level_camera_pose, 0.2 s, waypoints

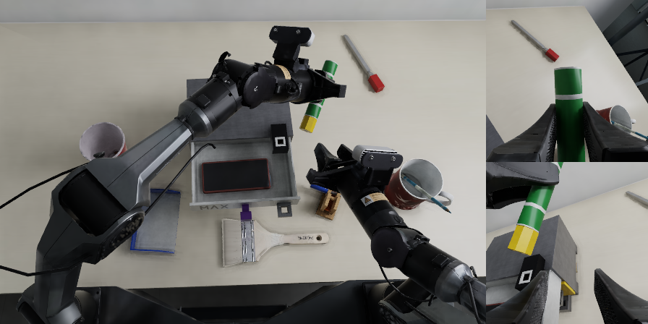R 181 661 280, -28 41 87, 92 38 12, 46. L 159 603 390, 70 61 38, 71 -52 -48, 24. Camera 848, 2 93 36, 100 -2 0
R545665320472541587592538512046 L540651347570561538571448452024

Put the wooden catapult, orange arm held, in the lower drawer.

R547670319473552581596518521046 L539652345568563537571453448012
